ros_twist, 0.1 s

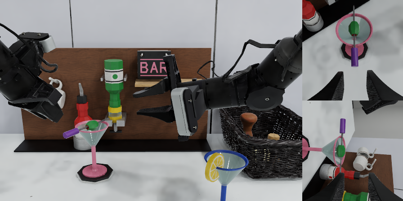R 396 37 181, 31 93 -21, 9 19 98, 30. L 357 203 175, 51 -38 -77, -60 -80 0, 26. Camera -185 29 355, 96 -2 -28, -2 -100 0

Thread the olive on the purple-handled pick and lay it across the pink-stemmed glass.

finished: true
